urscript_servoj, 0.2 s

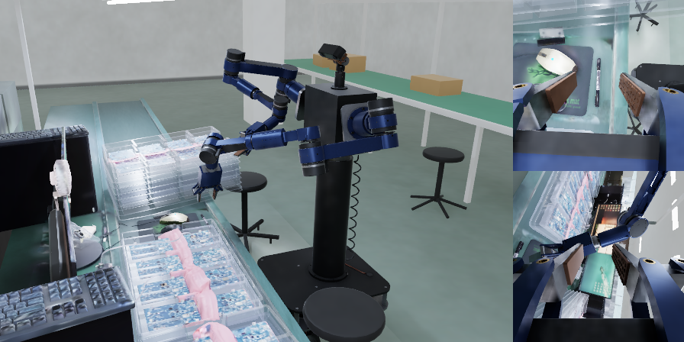R joints 6 65 -123 7 74 9, 419 31 322, 79 58 -20, 11 19 98, 40. L joints 3 75 -43 53 -58 -122, 548 12 121, 1 -48 -88, -100 -4 0, 58. Camera 932 1681 859, -32 -88 -34, -94 34 0
servoj([0.1011, 1.1262, -2.1461, 0.1178, 1.2877, 0.1583]) # right
rq_move(121) # right
servoj([0.0508, 1.3134, -0.7445, 0.9298, -1.0171, -2.1322]) # left
rq_move(59) # left

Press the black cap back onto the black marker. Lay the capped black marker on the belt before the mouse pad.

servoj([0.1002, 1.1261, -2.1369, 0.1247, 1.2821, 0.1615]) # right
servoj([0.0440, 1.3091, -0.7416, 0.9175, -1.0236, -2.1295]) # left
rq_move(50) # left
